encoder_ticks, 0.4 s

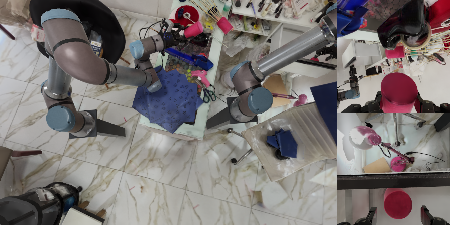R joints 15 -49 92 -133 -90 -54, 305 -1078 -43, 0 1 -100, 34 94 1, 70. L joints 20 -52 110 -225 -87 13, 394 -180 215, 38 -90 -22, 92 33 23, 52. Camera -165 -27 1014, 18 -1 -98, -9 -100 -1
2224,1491,3097,537,1023,1436,70,2276,1455,3303,-507,1060,2199,52

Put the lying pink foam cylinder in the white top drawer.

2224,1491,3097,537,1023,1436,70,2263,1456,3325,-574,1089,2152,12
